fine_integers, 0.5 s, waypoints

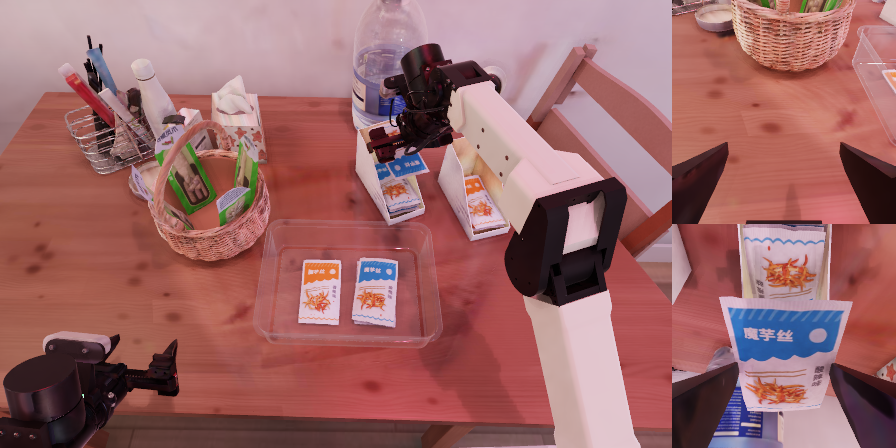R 559 -136 138, 45 15 -88, -33 94 -1, 69. L 216 271 91, 81 -14 -57, -13 -99 6, 88. Camera -20 0 696, 59 -2 -80, -3 -100 0
55850,-13577,13794,-4491,26112,1012,6854,21622,27105,9132,26794,-1369,14025,8780

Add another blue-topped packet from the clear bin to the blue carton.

56330,-13244,10890,-4688,26011,1254,4964,21624,27097,9138,26792,-1377,14024,8780
